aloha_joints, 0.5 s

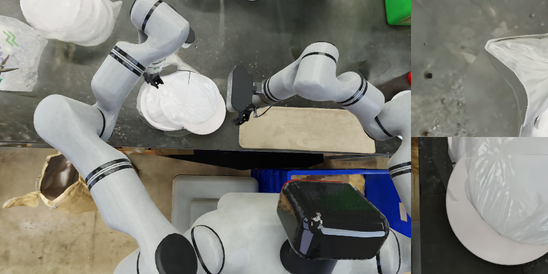R joints 81 105 -112 -73 -111 -96 164, 318 42 51, 1 20 -98, 100 -7 0, 62. L joints -56 -77 108 74 120 106 -168, 394 311 56, 6 18 -98, -69 -71 -17, 1. Camera 140 203 723, 13 -10 -99, 3 -99 10
[-0.972, -1.347, 1.893, 1.284, 2.092, 1.850, -2.929, 0.02, 1.406, 1.841, -1.958, -1.273, -1.944, -1.671, 2.857, 1.00]

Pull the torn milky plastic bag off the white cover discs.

[-1.087, -1.356, 1.919, 1.166, 2.080, 1.917, -2.909, 0.00, 1.370, 1.903, -2.008, -1.273, -2.003, -1.615, 2.899, 1.00]
